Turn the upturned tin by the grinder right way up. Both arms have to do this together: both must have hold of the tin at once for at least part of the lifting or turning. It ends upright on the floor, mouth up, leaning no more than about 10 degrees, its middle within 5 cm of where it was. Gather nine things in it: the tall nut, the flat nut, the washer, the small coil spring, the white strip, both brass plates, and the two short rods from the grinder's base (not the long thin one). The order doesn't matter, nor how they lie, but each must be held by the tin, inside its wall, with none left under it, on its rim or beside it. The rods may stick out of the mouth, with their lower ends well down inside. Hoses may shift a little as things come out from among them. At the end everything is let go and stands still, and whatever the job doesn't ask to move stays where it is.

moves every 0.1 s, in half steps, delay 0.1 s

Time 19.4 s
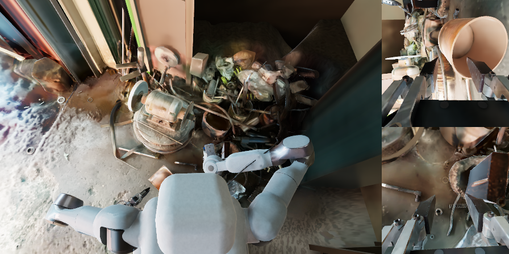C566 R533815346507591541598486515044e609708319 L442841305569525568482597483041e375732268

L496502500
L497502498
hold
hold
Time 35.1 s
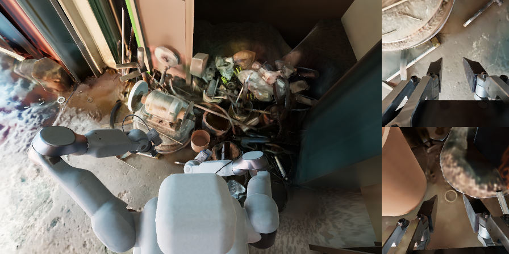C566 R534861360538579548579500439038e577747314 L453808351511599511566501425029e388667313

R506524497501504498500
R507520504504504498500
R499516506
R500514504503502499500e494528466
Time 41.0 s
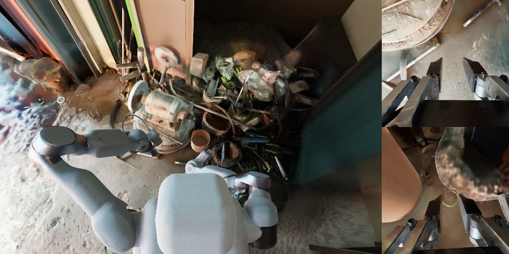C566 R536860359536583543577500436024e583759294 L453808351511599511566501425029e388667312

R473378514487496522490
R469376526488496525490
R468378535488496525490
R463394555487496522490
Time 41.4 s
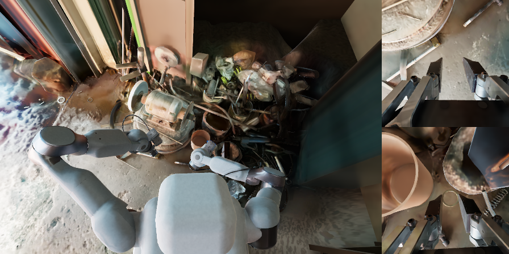C566 R532840359523591534578504437024e593753297 L453808351511599511566501425029e388667312

R460410572488496521490
R464450578491498520490
R468482579490500517490
R480498562490500513490e479476543
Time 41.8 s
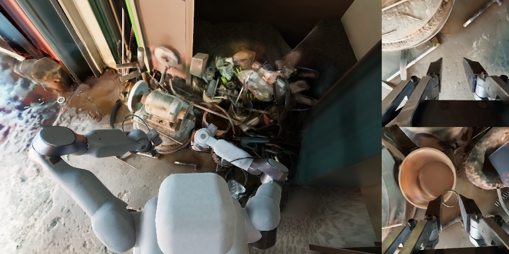C566 R524827371507597524579509439024e593748304 L453808351511599511566501425029e388667312

R485518558494502510490e481478540
R488542553495500509490
R488548541492500509490
R495554532494500506490
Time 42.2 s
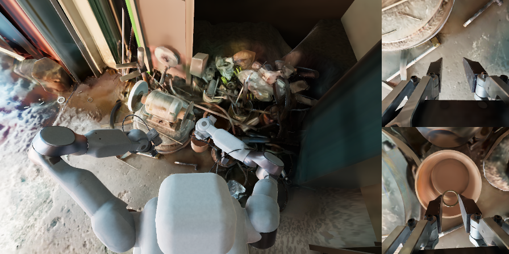C566 R518835380498599516579512439024e587746310 L453808351511599511566501425029e388667312

R500560528498502503490
R498568520496500502490
R501544510
R505540507
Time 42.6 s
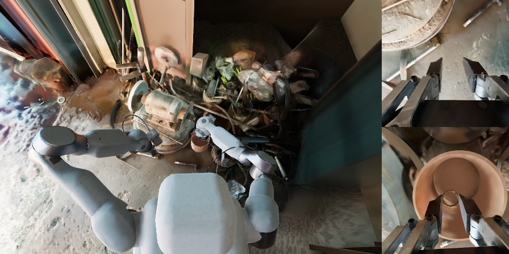C566 R517845384495599514579513439024e581748311 L453808351511599511566501425029e388667312

R499546509
R498552503
R501542503
R502524504
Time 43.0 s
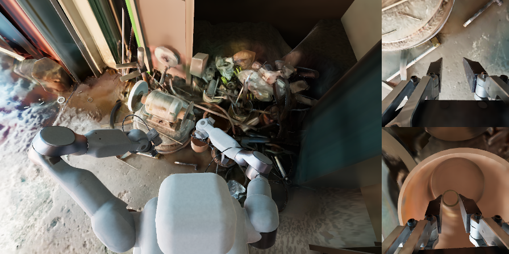C566 R517854385495599514578513439024e577749311 L453808351511599511566501425029e388667312

R501518505
R499518506
R499518506
R500516504
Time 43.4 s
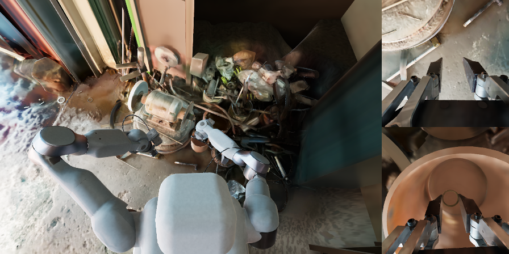C566 R517859385495599514578512439024e574750312 L453808351511599511566501425029e388667312

R500514504
R498512503
R498512503
R497510505
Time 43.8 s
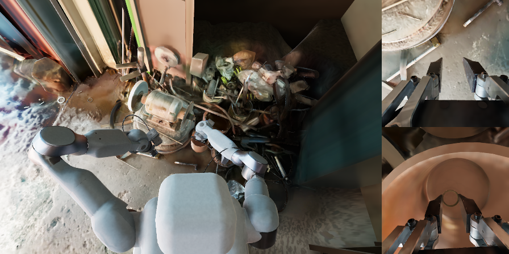C566 R517862385495599514578512439024e573750312 L453808351511599511566501425029e388667312

R500504504502500501514
R498498503502500501509e503492506
R500496504501500498507e505492507
R501494510
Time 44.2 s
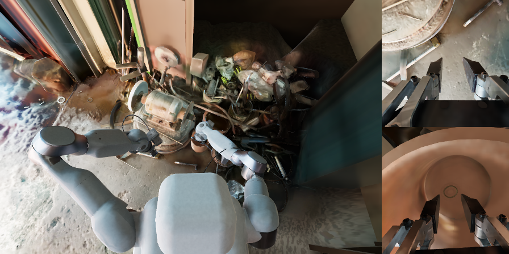C566 R517863385495599513578512439032e573750312 L453808351511599511566501425029e388667312

R498492511
R500496504
R500498504
hold
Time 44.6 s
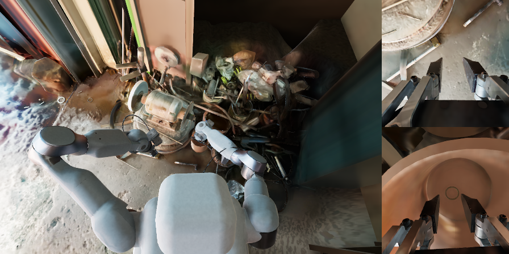C566 R517863386496599514578512439032e572750313 L453808351511599511566501425029e388667312

hold
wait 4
R502474497
R501450494
R501422494
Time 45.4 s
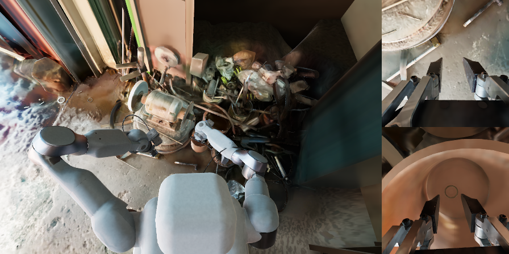C566 R518860385496599514578512439032e574749313 L453808351511599511566501425029e388667312

R498406492
R500400484
R501402475
R508424451499498502510
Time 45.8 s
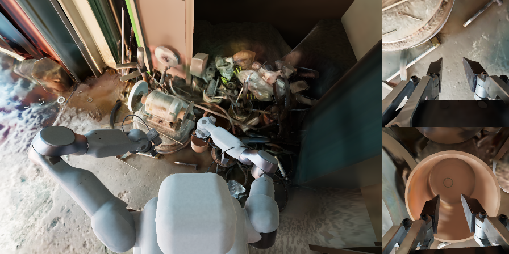C566 R519842382496599514578511438032e584746311 L453808351511599511566501425029e388667312

R509442436497498501510
R515474423496498500507
R510494423496498500500
R514504425
